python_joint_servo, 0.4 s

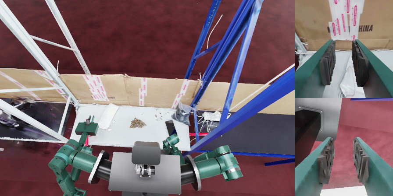R joints -95 114 49 -124 -34 147 23, 74 -171 199, -17 -19 -97, 19 -97 16, 24. L joints 116 98 -91 -120 28 27 -23, 363 467 244, 93 0 -37, 0 -100 -2, 21. Camera -93 -2 1517, 46 1 -89, 5 -100 1
right.servo_j([-1.661, 1.993, 0.853, -2.172, -0.592, 2.558, 0.400])
right.gripper.move(0.024)
left.servo_j([2.021, 1.708, -1.592, -2.089, 0.487, 0.479, -0.400])
left.gripper.move(0.021)

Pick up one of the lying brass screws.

right.servo_j([-1.617, 1.991, 0.928, -2.098, -0.584, 2.477, 0.324])
right.gripper.move(0.023)
left.gripper.move(0.020)
